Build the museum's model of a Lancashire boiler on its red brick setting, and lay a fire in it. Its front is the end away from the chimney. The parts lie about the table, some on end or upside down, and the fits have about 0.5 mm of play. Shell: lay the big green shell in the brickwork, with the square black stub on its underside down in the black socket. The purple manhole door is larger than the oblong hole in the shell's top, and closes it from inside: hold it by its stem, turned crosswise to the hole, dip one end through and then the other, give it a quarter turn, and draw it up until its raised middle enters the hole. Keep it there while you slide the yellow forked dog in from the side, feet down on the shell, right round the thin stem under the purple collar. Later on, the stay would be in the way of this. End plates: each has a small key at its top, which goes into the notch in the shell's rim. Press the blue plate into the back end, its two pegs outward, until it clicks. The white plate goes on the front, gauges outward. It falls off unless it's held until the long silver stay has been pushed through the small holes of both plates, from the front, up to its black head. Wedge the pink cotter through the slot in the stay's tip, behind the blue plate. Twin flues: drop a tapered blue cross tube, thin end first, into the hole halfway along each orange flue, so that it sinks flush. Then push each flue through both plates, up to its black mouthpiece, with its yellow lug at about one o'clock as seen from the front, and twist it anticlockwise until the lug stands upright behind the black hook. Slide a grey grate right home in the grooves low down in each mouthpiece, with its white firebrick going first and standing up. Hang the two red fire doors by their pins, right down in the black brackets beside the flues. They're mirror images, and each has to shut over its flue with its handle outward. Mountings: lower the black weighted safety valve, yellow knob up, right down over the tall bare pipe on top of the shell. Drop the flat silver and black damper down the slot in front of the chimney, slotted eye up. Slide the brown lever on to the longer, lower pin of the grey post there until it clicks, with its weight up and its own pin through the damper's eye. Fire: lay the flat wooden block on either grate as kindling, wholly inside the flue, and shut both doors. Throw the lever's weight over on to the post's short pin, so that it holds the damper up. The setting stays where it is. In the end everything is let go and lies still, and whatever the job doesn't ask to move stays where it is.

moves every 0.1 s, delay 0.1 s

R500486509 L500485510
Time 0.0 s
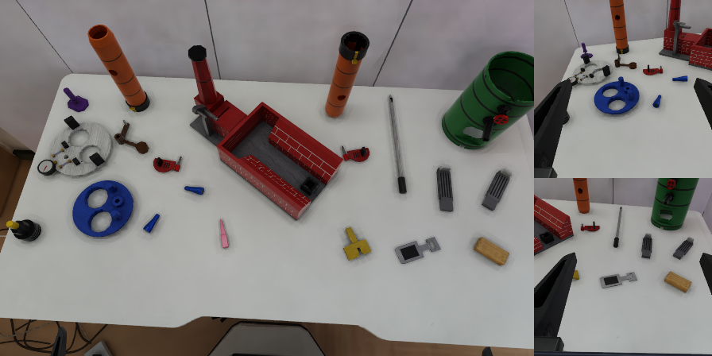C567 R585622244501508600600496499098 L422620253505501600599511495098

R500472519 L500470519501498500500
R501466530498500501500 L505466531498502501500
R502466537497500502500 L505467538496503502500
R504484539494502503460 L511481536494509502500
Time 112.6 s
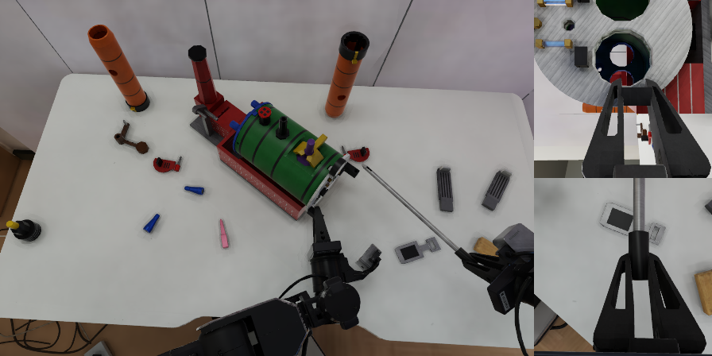C567 R589651277459577549578501563015 L527663305491499600501600501020

R494496490503491503490
R497497494501495502490
R497498499501497501490
R495498501503497501490
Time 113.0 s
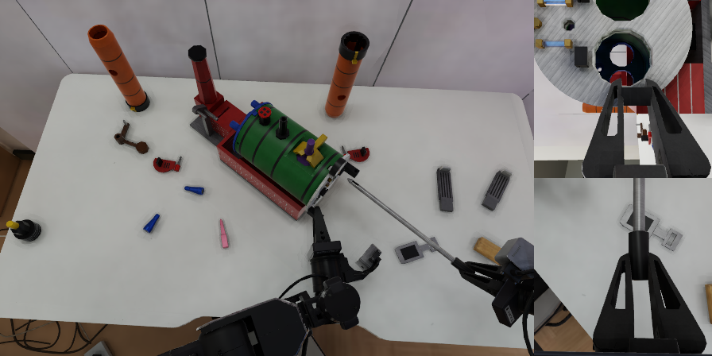C567 R586650273451574546570501571015 L527663305491499600501600501020

R493498501503497501490
R492498500502497501490
R491498500502496502490
R492498500502496502490
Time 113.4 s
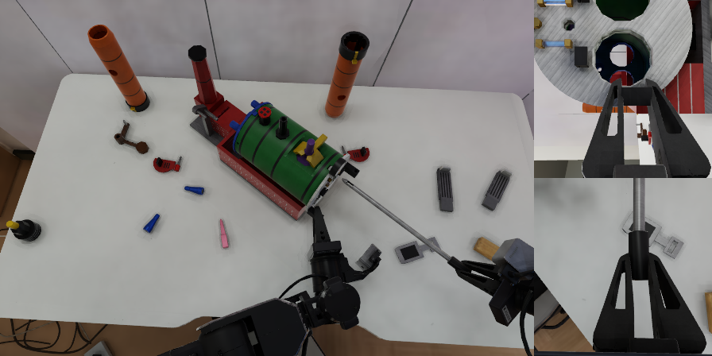C567 R584649274449572547568500574015 L527663305491499600501600501020

R495499500
R498500499
hold
hold
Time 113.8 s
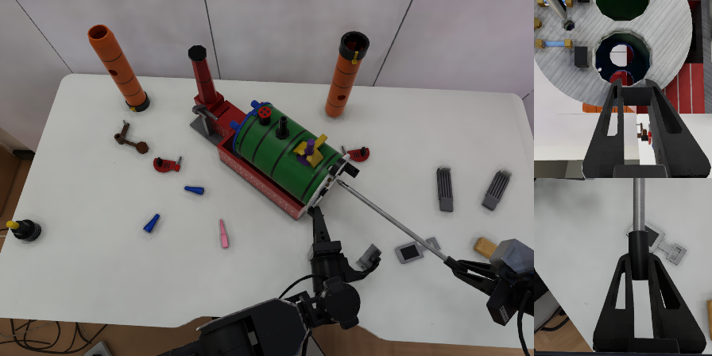C567 R583649274447571546566500575015 L527663305491499600501600501020

hold
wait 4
R498500502501499501490
R497501504501498502490
R496502505
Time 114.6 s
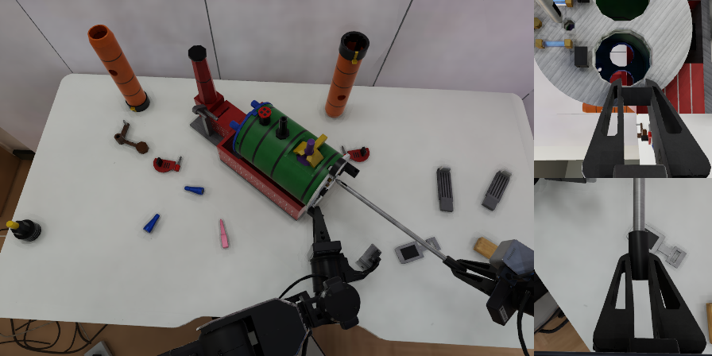C567 R582649274446570547565500576015 L527663305491499600501600501020

R494501505
R495500504
R495500504
R494500505
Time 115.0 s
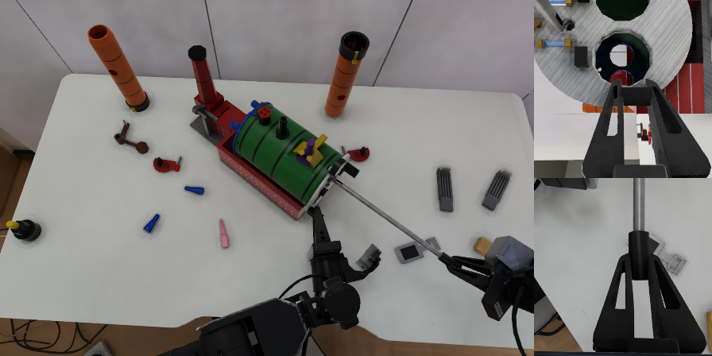C567 R581649276445570546564500577015 L527663305491499600501600501020

R500500500500500500490
R500500500500500500490
hold
hold
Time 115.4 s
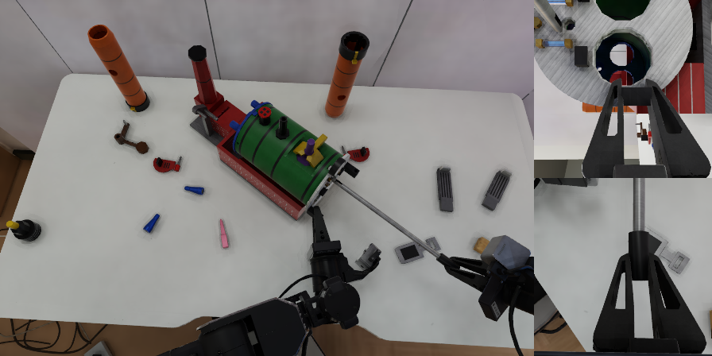C567 R581650275446571545565501576015 L527663305491499600501600501020

hold
R500499501499501500490
R500499501497501500490
R500498502
R501497503
